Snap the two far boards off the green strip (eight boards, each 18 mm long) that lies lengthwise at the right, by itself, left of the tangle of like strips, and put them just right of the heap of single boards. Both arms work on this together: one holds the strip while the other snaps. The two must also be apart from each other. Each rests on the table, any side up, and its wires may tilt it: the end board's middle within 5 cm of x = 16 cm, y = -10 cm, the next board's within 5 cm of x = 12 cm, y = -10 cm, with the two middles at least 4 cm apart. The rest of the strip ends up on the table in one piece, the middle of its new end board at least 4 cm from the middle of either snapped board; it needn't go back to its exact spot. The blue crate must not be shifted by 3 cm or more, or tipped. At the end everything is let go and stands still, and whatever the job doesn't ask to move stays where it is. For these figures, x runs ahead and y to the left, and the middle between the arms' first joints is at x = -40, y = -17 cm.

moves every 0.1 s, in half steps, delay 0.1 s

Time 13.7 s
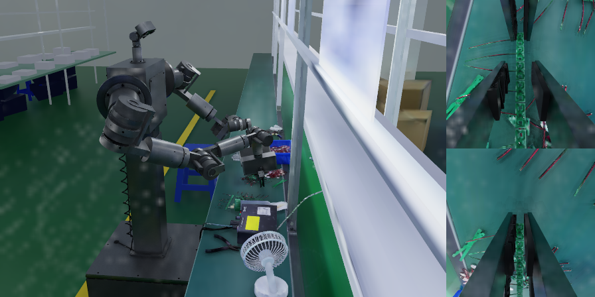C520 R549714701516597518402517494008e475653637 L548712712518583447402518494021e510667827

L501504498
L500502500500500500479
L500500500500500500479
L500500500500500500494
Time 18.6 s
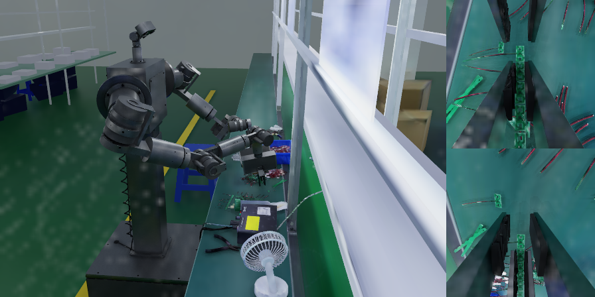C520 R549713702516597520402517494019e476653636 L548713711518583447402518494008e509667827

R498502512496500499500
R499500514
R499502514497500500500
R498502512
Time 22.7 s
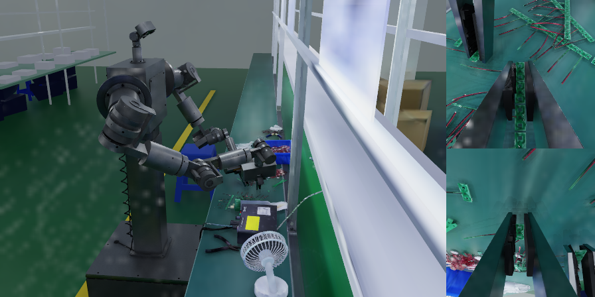C520 R544719704505591541402513483008e475661628 L530716704535568436411502454008e483686828

R497506500489498501500 L485520496
R499506502489498501500 L493516499
R500504500488498498500 L497512500
R500502500493498499514 L500508500500498500515
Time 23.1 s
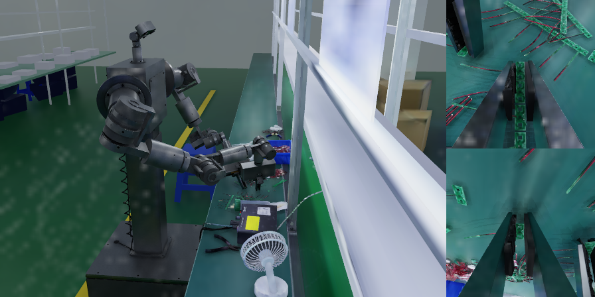C520 R544721704504595532402511481008e477657631 L528719703536567435412500452008e478689828

R500502500499498502511 L500504500500498500515
R501488498 L499490502500500500505
R501476496 L499476504
R502474494500500500517 L499472504500500500514
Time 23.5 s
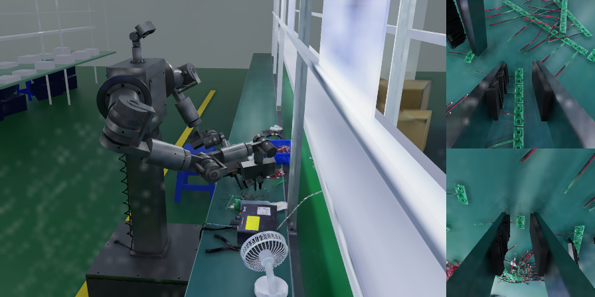C520 R544719704503595531403510479019e478655632 L527718704536567435412500452023e478689828

R502474494500500500517 L499474504500500500514
R504474495 L499474504
R504474495 L499472504
R502472494 L498472506
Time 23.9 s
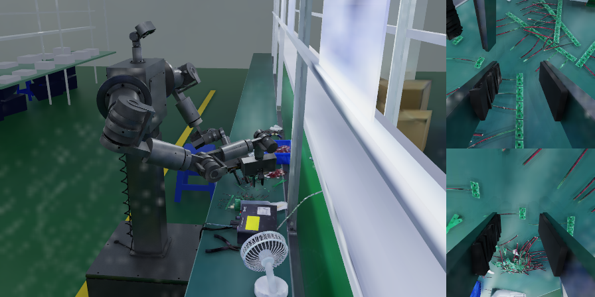C520 R544713702503595531403510479036e478655632 L527713705536567435412500452036e480688828

R502474494 L498472506
R501486498 L500484503
R500496500 L502496501
hold
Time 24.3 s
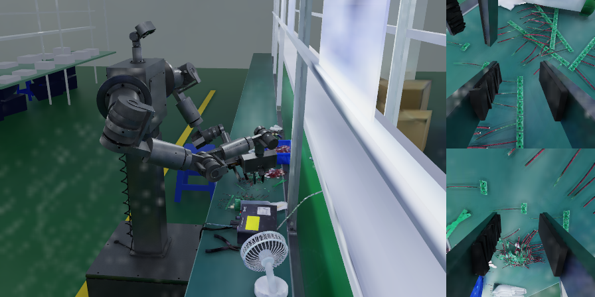C520 R544709702503595531403510479036e479654631 L527708705536567435412500452036e481687827

hold
hold
hold
hold
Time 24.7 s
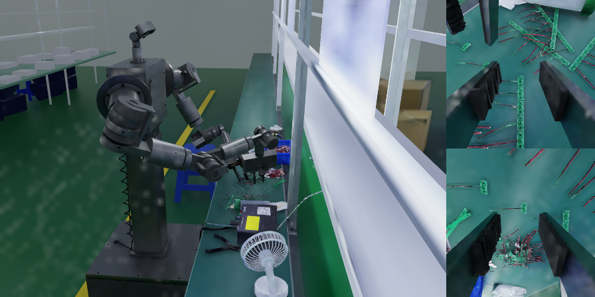C520 R544709702503595531403510479036e479654631 L527708705536567435412500452036e481687828

hold
hold
hold
hold
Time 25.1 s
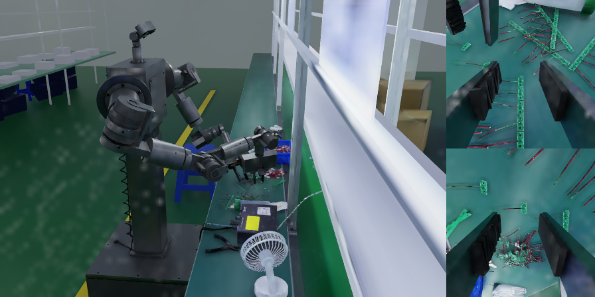C520 R544709702503595531403510479036e479654631 L527708706536567435412500452036e481687828

hold
hold
hold
hold
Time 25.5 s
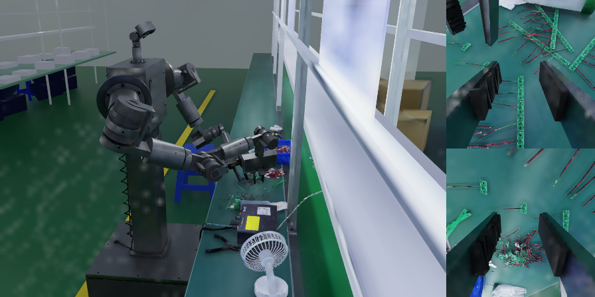C520 R544709702503595531403510479036e479654631 L527708706536567435412500452036e481687828

done
